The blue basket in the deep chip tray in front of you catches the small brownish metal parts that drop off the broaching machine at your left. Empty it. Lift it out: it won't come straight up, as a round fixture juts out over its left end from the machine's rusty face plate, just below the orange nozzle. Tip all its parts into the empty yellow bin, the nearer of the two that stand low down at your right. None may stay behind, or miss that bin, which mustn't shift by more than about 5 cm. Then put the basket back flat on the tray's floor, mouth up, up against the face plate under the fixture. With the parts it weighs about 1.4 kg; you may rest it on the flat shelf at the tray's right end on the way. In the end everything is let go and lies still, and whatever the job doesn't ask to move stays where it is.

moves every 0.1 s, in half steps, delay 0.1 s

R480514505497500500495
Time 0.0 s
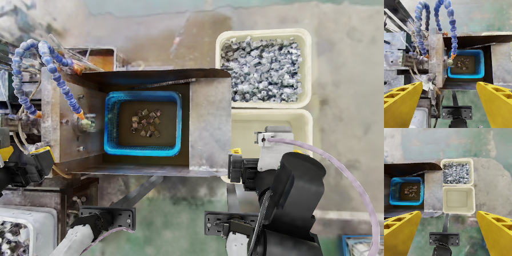C598 R520637236501588548600498501094 L384631238498588547600503498094

R461528512497500500495
R433550519493502501489
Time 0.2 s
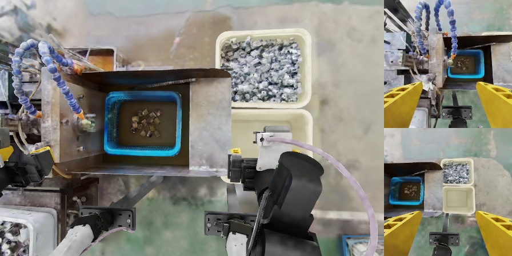C598 R518638237500588548600498503091 L384631238498588547600503498094

R416562521490506501491
R400574522486510500486
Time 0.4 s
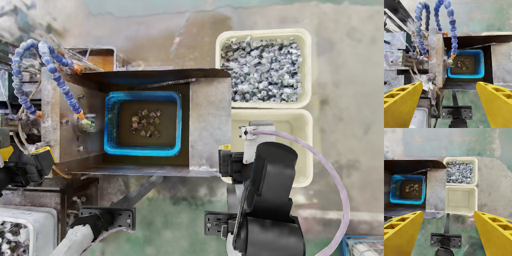C598 R512642239499589546600498506083 L384631238498588547600503498094

R396586526483512499490
R394600531479516498486
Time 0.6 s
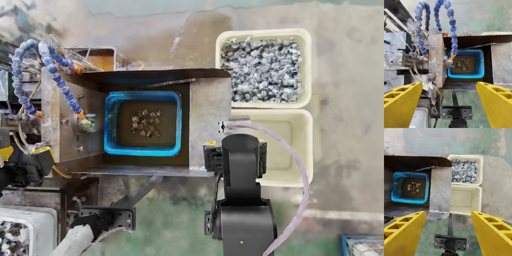C598 R502648241498590543600498508074 L384631238498588547600503498094

R396606532479518498490
R397608531479518498486
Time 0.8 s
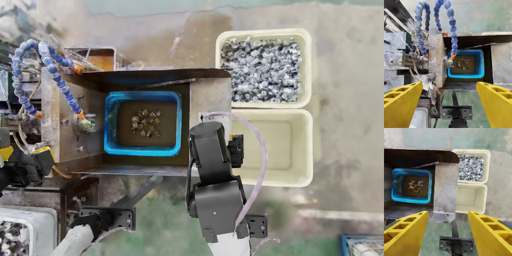C598 R492656243498593537600498509064 L384631238498588547600503498094

R399610529477516496490
R403614525477514496486
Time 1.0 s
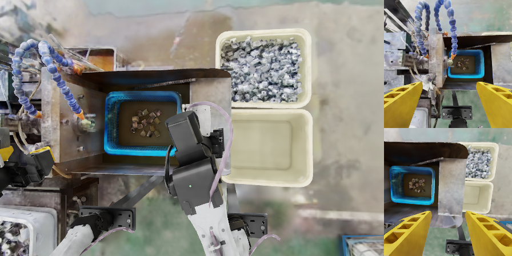C598 R483665246500595531600498507055 L384631238498588547600503498094

R403616525476512498490
R409618525477512499489
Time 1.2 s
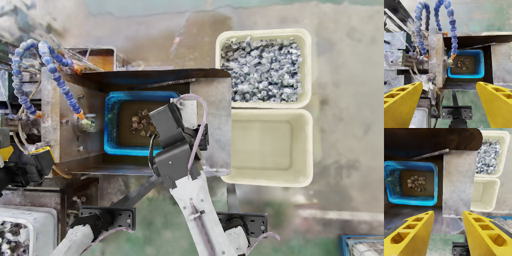C598 R474676247502597522600497506046 L384631238498588547600503498094

R408616531479510501493
R414618528479510504500
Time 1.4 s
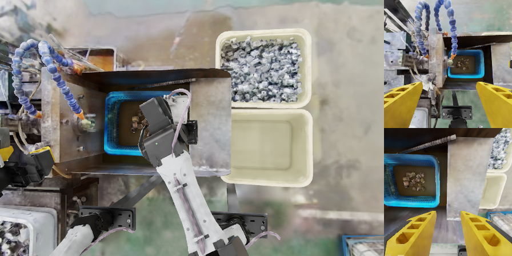C598 R468688249505599514600494505039 L384631238498588547600503498094

R421622524477508505500
R439614516483506505500
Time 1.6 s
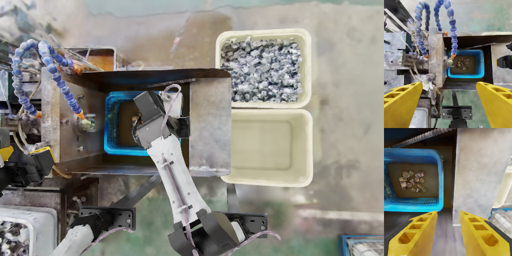C598 R462699251506600507600494504037 L384631238498588547600503498094

R452604513489504505500
R464574509496504507500
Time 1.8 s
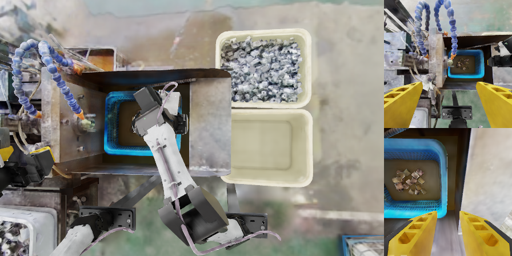C598 R458712251506600500600494503037 L384631238498588547600503498094

R474554508500504506500
R481528504
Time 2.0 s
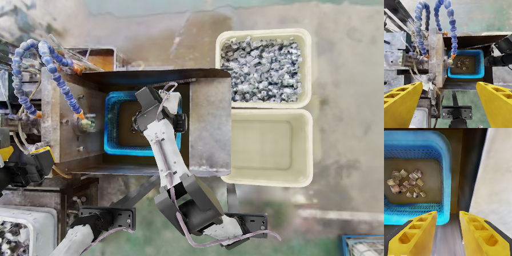C598 R456717253505600501600495502037 L384631238498588547600503498094

R487518495
R492514491
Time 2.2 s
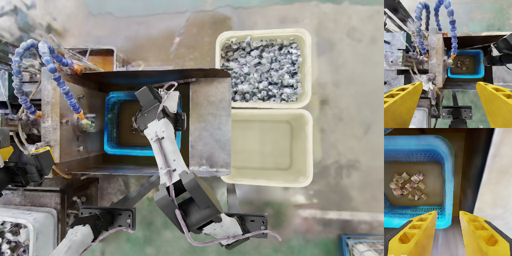C598 R456717253504600501600496502037 L384631238498588547600503498094

R492514491
R492514491
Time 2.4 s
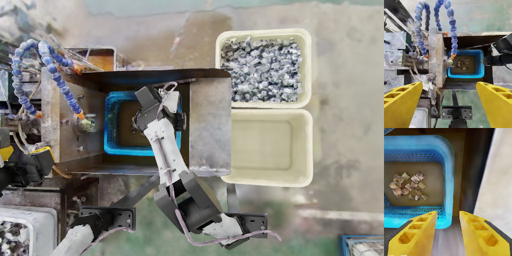C598 R456717253504600501600496502037 L384631238498588547600503498094

R492514491
R495512491
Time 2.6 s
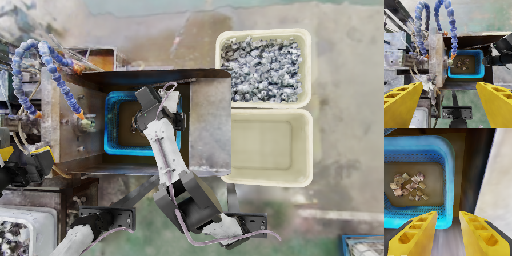C598 R456718253504600502600496502037 L384631238498588547600503498094

R497508494
R500504497
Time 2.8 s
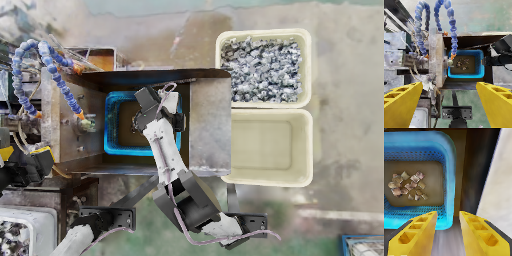C598 R455719253504600501600496502037 L384631238498588547600503498094

hold
hold
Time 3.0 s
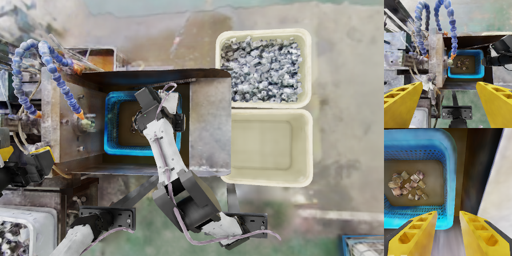C598 R455719252504600500600496501037 L384631238498588547600503498094

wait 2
R497514494
R495530489
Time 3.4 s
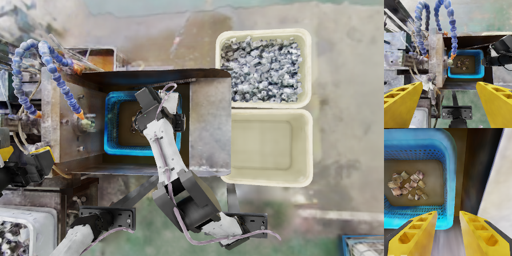C598 R455719252504600500600496501037 L384631238498588547600503498094

R498550486
R502564490
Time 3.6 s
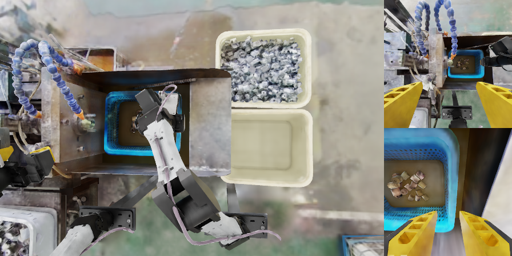C598 R454722252503600501600497501037 L384631238498588547600503498094

R504568493
R504566496
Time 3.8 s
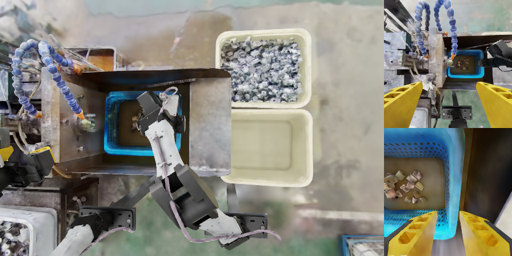C598 R454728251503600501600497502037 L384631238498588547600503498094

R504558496
R503554497
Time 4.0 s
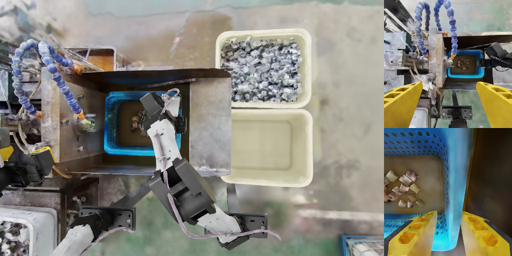C598 R454735251503600501600497502037 L384631238498588547600503498094

R503542497
R504534499
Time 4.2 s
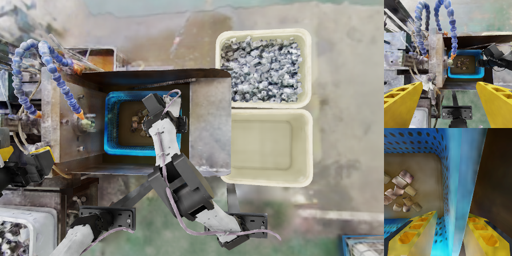C598 R454738251503600501600497501037 L384631238498588547600503498094

R503518500500500500463
R503506500500500500463
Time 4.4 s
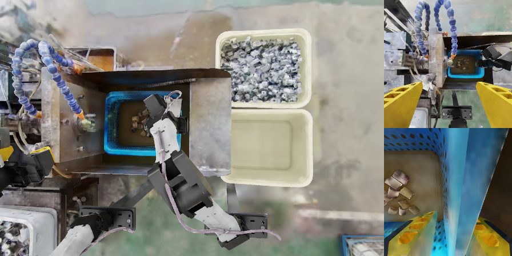C598 R454741251504600500600496501025 L384631238498588547600503498094

R503500500500500500488
R507500499500498494491
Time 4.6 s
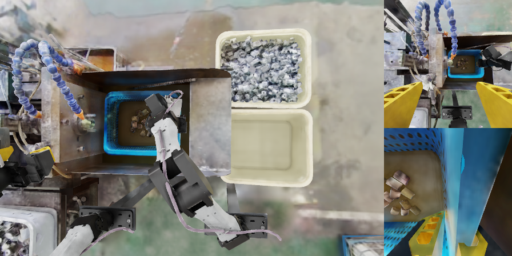C598 R453741251501600500600499500009 L384631238498588547600503498094

R507500499500496494491
R507500499500496494491
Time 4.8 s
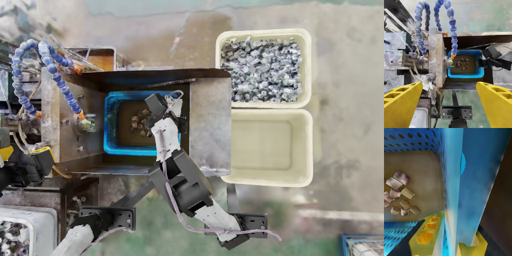C598 R453741251501600500600499500009 L384631238498588547600503498094

R506488500502498493491
R504478502503498494491
R504458502503498494491
R504438502502498493491
R503414503502496493491
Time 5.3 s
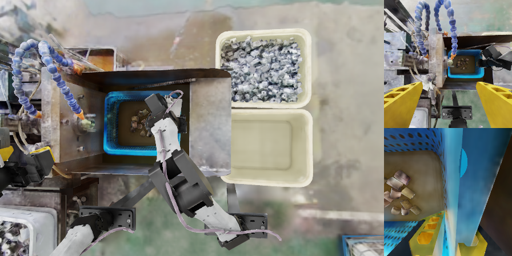C598 R453740251500600499600500500008 L384631238498588547600503498094

R507404504505496490494
R513398507506496489495
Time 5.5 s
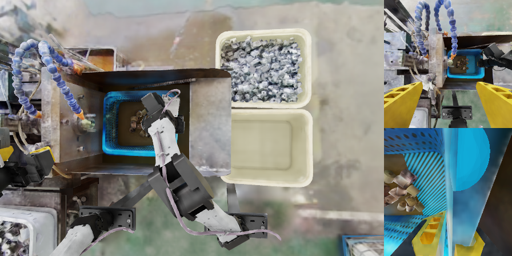C598 R452736250500600497600500499005 L384631238498588547600503498094

R511384514509494492495
R506382521513494493500
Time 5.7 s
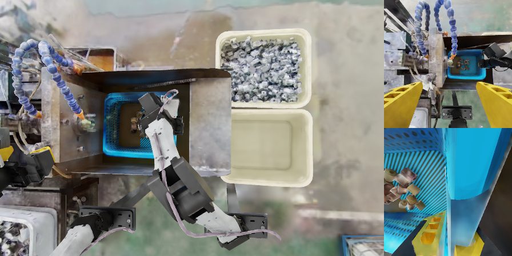C598 R452731248503600495600497500004 L384631238498588547600503498094

R502386526514494495496
R499404528514496500497
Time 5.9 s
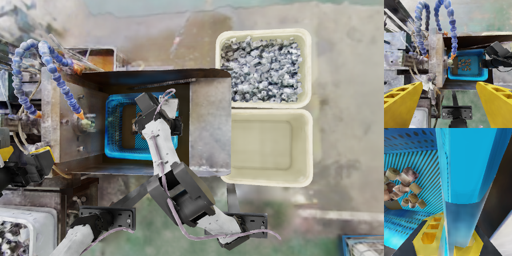C598 R453727248507600494600493501004 L384631238498588547600503498094

R495418530514496506497
R491426531514498509497
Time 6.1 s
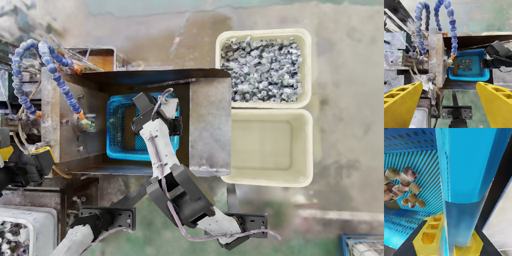C598 R454725247510599494600490502004 L384631238498588547600503498094

R489426529515498510497
R489428529515498510497
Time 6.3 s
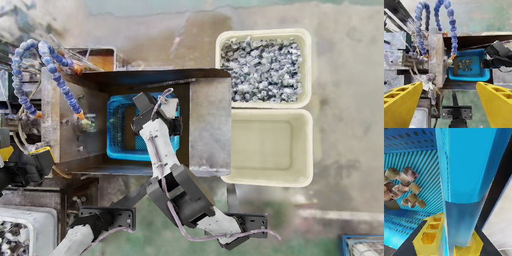C598 R454725247510599494599490502004 L384631238498588547600503498094

R489428529515498510497
R486432529515498510497
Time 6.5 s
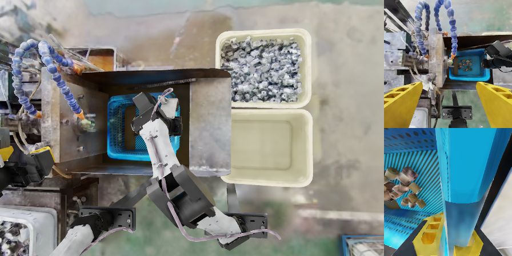C598 R455724247511599494599489502004 L384631238498588547600503498094

R481438532515498513497
R475448532515498516497
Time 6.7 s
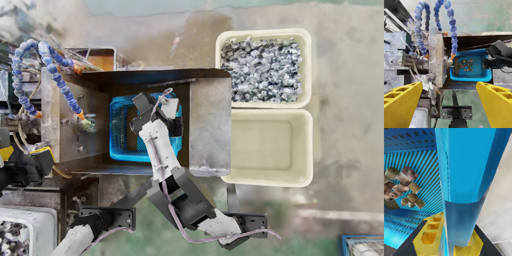C598 R457721247514599495599486503004 L384631238498588547600503498094

R471454530514500517497
R471462525511502517497
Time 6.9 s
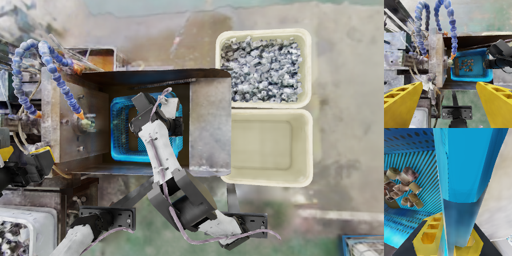C598 R457720248515599497599485505004 L384631238498588547600503498094

R471468522508504517496
R474478516505504514496
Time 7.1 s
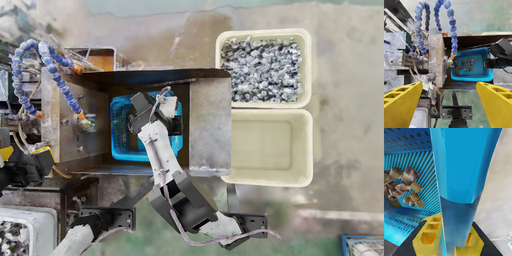C598 R457718249514599498599486506005 L384631238498588547600503498094

R478486509501504513495
R481492504500504511495
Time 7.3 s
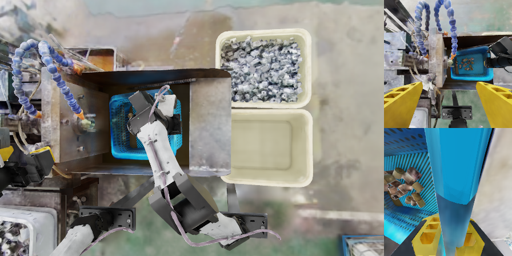C598 R456716251512599501599488505005 L384631238498588547600503498094

R484494498498504510495
R487496495497504508495
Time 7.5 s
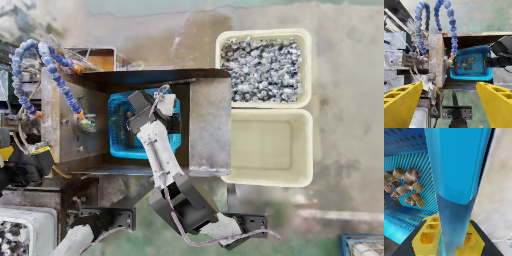C598 R455716251511599501599489505005 L384631238498588547600503498094

R490496495498502507495
R493498498498502507495
